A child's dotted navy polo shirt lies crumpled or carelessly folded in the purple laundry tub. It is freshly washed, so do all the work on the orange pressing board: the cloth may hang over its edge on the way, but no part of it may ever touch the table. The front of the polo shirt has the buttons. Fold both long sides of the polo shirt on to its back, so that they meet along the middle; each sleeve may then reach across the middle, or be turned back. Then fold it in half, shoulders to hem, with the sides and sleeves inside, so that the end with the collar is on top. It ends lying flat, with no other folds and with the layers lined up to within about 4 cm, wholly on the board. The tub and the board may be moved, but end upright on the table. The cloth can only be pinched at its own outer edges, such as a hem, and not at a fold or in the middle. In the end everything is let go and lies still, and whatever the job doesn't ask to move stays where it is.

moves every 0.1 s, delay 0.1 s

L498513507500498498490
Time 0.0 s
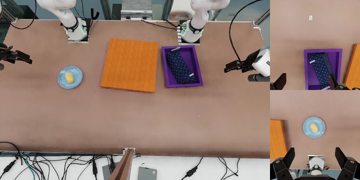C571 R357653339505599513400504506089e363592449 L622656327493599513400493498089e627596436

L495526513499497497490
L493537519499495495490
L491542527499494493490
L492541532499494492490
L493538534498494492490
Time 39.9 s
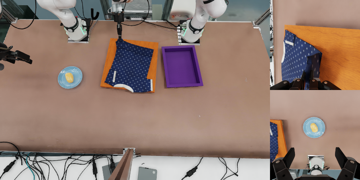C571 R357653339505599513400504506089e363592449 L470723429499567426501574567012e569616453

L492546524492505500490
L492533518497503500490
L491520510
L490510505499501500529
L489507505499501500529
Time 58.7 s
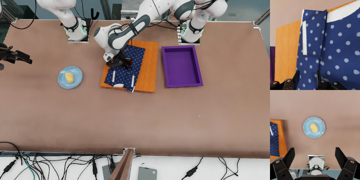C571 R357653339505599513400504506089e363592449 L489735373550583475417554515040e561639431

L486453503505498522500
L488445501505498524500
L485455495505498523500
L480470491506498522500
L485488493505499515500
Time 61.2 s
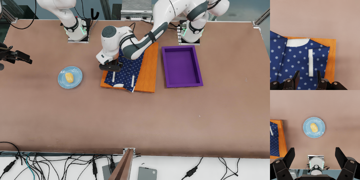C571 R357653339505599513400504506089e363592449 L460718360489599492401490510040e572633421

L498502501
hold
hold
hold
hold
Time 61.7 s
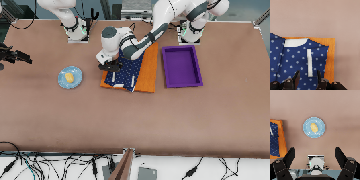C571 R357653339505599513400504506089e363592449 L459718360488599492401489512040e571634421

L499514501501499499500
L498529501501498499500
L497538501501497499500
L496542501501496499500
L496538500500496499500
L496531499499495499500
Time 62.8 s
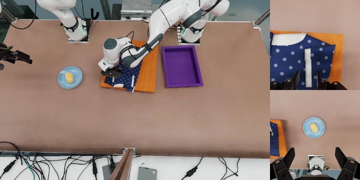C571 R357653339505599513400504506089e363592449 L457738362489599496401489510040e568643418

L500510496497497499500
L500510496497497499500
L500510496497497498500
L501507497497497498500
L501504497497497498500
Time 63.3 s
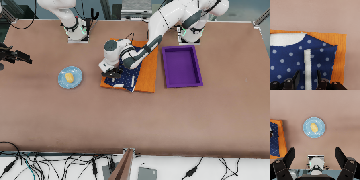C571 R357653339505599513400504506089e363592449 L457741361489599497401489509040e568644418

L500501497497497498500
L500500496497497498500
L500500496497497498500
L501500497497497498500
L501501498497498498500
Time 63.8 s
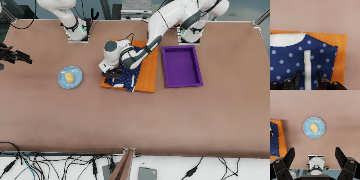C571 R357653339505599513400504506089e363592449 L457742361489599496401489508040e567645418

hold
L502500498
L502499497
L503499497
L503499498
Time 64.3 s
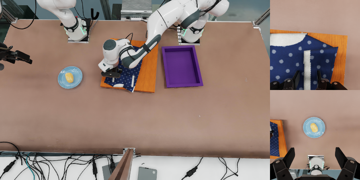C571 R357653339505599513400504506089e363592449 L457742361490599493401490507040e566645419

L502500500
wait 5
L501504501
L501509501
L501508501501500500460
L500507501501500501460
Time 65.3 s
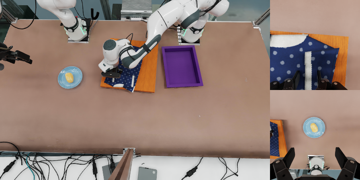C571 R357653339505599513400504506089e363592449 L458743360491599493401491507039e566645419

L499505500500500501461
L501505501501500500478
L500506503501500500488
L500505503501500500488
L500505503501500500488
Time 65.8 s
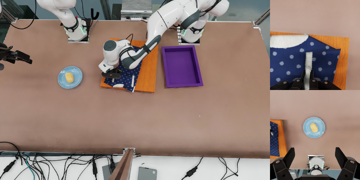C571 R357653339505599513400504506089e363592449 L457743360490599493401491507012e567645419

L500505503
L500505503
L500504503
L500504503
L500504503
L500504503
L500486503
L499468503500500501490
L501450502
L503433501
L511426498
L518425496
L531444495503500497490
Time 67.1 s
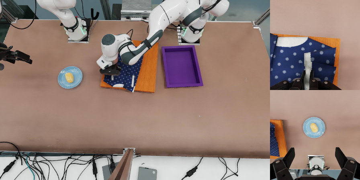C571 R357653339505599513400504506089e363592449 L458726359490599492401491507012e569640420

L543463495506501494490
L537479498507501494490
L538493497507502495490
L539500497507502495490
L534500499506503496490
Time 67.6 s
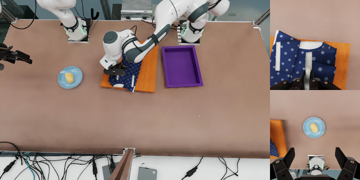C571 R357653339505599513400504506089e363592449 L471721355499600496400499505012e573634419

L536505499504503498490
L536508499503502500490
L533507500502502501490
L532514500
L530519500501502502490
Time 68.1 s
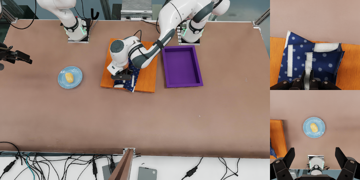C571 R357653339505599513400504506089e363592449 L482729352502600500400502505012e577632416

L524515501501502502490
L521515501
L518512500
L513503500
L509496500
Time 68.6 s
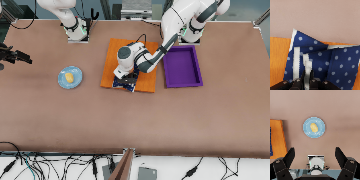C571 R357653339505599513400504506089e363592449 L488740352502600501400502505012e580630414

L506489499499502502528
L506488499499502501528
L506488499499502501528
L505488500500501501517
L504491500
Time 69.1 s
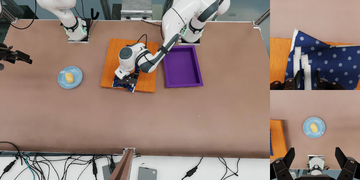C571 R357653339505599513400504506089e363592449 L489738352501600500400501506040e581629415

L502495501
hold
L498502501
L497503500
L497503499
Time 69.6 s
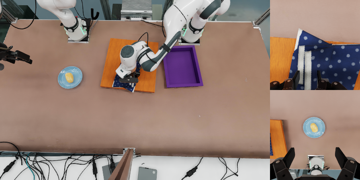C571 R357653339505599513400504506089e363592449 L491736352501600501400501507040e582626416

L497502499
L497502499
L497494498500508500500
L497486498500517500500
L498478498500523500500
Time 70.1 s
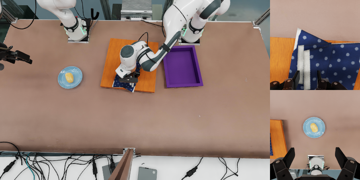C571 R357653339505599513400504506089e363592449 L490736352500600500401500513040e582626416

L499472499500525500500
L501468500500526499500
L503467499500527499500
L504467498500527499500
L505468497499527499500
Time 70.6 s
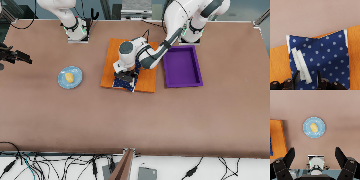C571 R357653339505599513400504506089e363592449 L488727353499600501411498545040e583624417

L504469496499527498500
L503470497499527498500
L499471497499527498500
L496471498499527498500
L494472497498527498500
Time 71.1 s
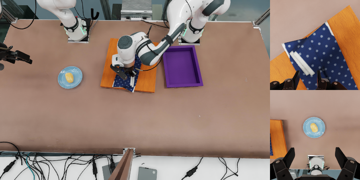C571 R357653339505599513400504506089e363592449 L487718354498600502432498573040e585622418

L493472497498527498500
L493473496498527498500
L493473496499527498500
L492474495499527499500
L491475494499526499500
